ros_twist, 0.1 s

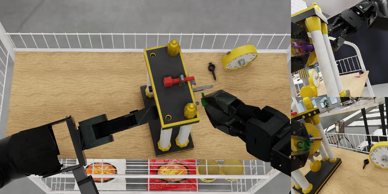R 550 -92 168, 58 67 -46, -51 -14 -85, 15. L 534 -6 164, 31 -95 4, 29 5 -96, 12. Camera 238 30 1025, 35 0 -94, 1 -100 0

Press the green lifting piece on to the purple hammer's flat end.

right_twist: {linear: {x: -0.004, y: 0.018, z: 0.000}, angular: {x: 0.08, y: -0.08, z: 0.08}}
right_gripper: {position: 0.008}
left_twist: {linear: {x: 0.000, y: 0.000, z: 0.000}, angular: {x: 0.00, y: 0.00, z: 0.00}}
left_gripper: {position: 0.000}
